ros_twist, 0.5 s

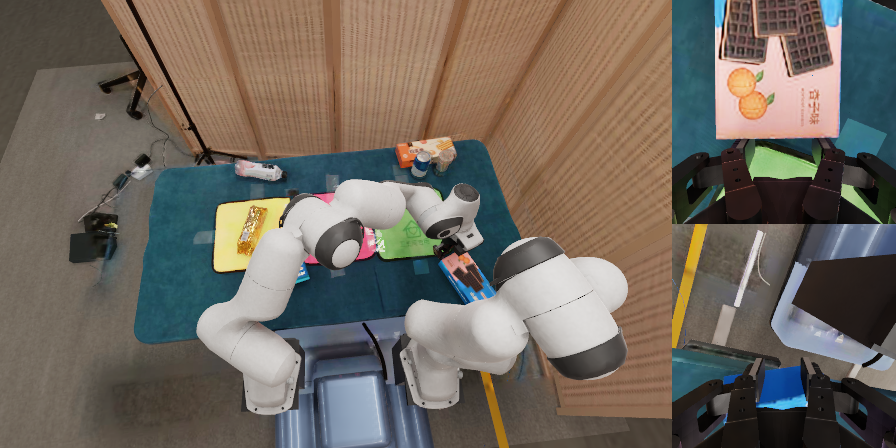R 117 -460 53, 1 32 -95, -44 85 28, 33. L 326 -357 60, -14 -8 -99, -44 90 -1, 52. Camera -144 24 1228, 46 0 -89, -3 -100 -2

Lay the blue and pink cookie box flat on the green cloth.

right_twist: {linear: {x: 0.004, y: 0.002, z: 0.000}, angular: {x: -0.01, y: 0.00, z: 0.00}}
right_gripper: {position: 0.033}
left_twist: {linear: {x: -0.002, y: -0.001, z: -0.001}, angular: {x: 0.00, y: 0.00, z: 0.00}}
left_gripper: {position: 0.052}
